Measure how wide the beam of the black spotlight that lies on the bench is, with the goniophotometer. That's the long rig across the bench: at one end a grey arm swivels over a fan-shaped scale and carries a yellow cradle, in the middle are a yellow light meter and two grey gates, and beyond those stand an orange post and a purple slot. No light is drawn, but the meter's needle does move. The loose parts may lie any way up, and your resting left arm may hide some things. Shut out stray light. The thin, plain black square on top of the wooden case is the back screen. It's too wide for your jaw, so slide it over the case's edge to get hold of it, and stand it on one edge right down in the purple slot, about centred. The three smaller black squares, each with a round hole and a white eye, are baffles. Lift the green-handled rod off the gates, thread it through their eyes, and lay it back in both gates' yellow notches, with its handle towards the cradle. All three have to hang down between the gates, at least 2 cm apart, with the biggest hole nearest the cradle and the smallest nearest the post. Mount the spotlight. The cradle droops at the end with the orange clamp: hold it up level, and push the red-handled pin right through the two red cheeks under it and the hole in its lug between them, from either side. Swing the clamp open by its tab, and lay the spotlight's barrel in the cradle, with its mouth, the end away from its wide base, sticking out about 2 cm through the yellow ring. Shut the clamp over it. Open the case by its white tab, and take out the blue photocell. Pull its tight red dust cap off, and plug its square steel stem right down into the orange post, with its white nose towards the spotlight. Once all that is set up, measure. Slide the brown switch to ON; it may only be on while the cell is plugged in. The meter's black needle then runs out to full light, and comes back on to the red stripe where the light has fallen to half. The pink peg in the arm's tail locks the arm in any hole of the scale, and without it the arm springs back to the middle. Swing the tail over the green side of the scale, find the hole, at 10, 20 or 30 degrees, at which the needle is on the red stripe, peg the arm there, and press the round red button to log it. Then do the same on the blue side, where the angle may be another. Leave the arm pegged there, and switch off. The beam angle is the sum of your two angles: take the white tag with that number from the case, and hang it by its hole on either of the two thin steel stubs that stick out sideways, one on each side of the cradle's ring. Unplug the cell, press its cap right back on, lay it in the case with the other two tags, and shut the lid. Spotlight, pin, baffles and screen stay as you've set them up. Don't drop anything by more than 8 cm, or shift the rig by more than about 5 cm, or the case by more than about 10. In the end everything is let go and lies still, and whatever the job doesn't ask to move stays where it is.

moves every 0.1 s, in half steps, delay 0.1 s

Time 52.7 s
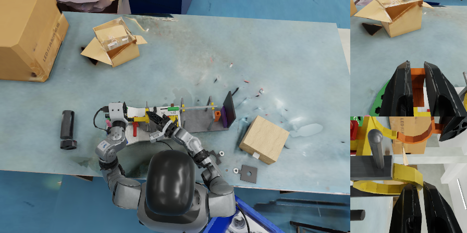C567 R472714345419498558502400499007e539716282 L450702354496534594600502504014e443714285

L495530553471498495500
L494536547474500496500
L496534539478500498500e482464518
L497534534478500498500e481464516
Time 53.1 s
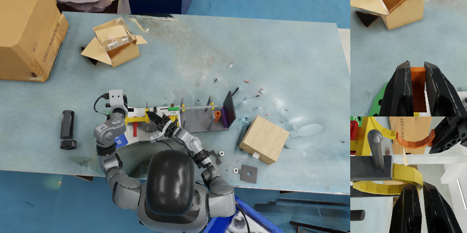C567 R472714345419498558502400499007e539716282 L449705363495546589600501505014e441707292

L498524520486500499500
L499516510492500499500
L500508502
L500508500
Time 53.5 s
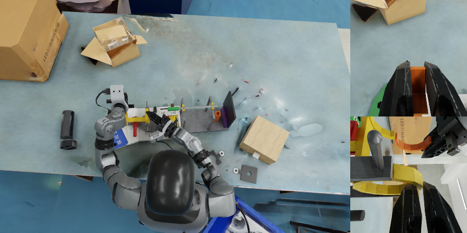C567 R472714345419498558502400499007e539716282 L448708365494550587600501506014e439704293

L500506500
L500506498
L500506498
L500506498
L500506498
L500506498
L500506498
L500506498
L500506500
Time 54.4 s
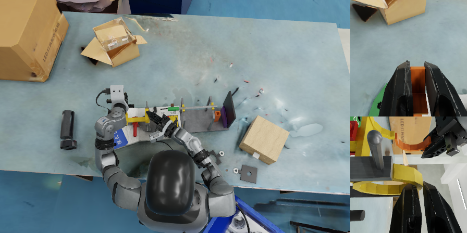C567 R472714345419498558502400499007e539716282 L448708366494550586600501506014e439704293

L500504500
hold
hold
hold
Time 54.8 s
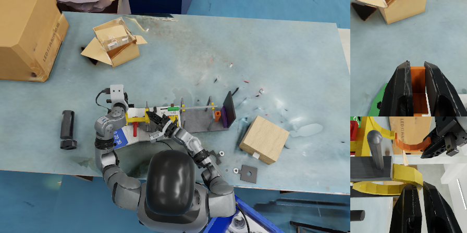C567 R472714345419498558502400499007e539716282 L448708366495550586600501506014e439704293

R500500498500500500522 L500502498498500498518
R500500500500500500522 L500502498498500500518
R502498504500502500515 L498490504504498498512
R503496508 L497480508508496497500
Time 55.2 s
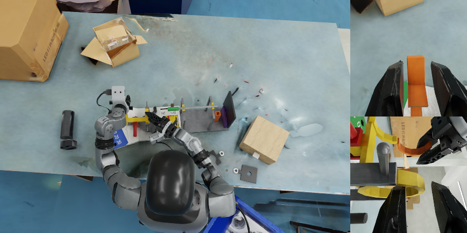C567 R471715344417498556502400499027e539717282 L449711364496555583600502504030e438704293

R505496508 L497480506508496497500e487490495
R505494508 L497478506508498497500e485488495
R522494494 L499460494510498497500
R540496482 L502444480510498497500
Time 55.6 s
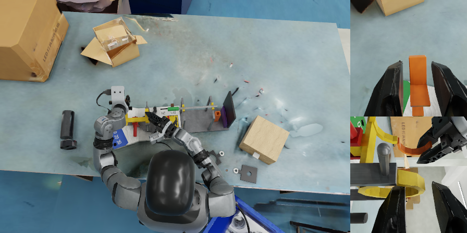C567 R472715343417499556501400500027e540717280 L449711364496556583600502504030e437704292

R563488466489508513508 L489422473526496498508
R572476457478510526508 L479410474544496498508e468500459
R590466453468512547516 L453412472550490497514e458504438
R602458452466512562512 L441408475552490495511
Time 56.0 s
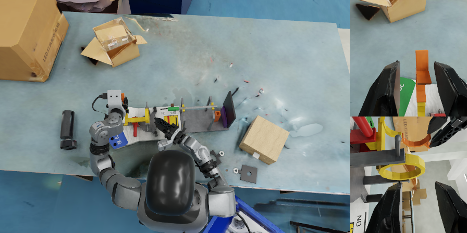C567 R484715335420497560513402512040e546720269 L445703357494545589600502505040e434704287

R608462458465510572517 L423428477535486491516
R609462461467506575512 L403444475523482492512
R612462471467502577518 L383476471501480494517
R616468477463500578513 L366504467484478496513
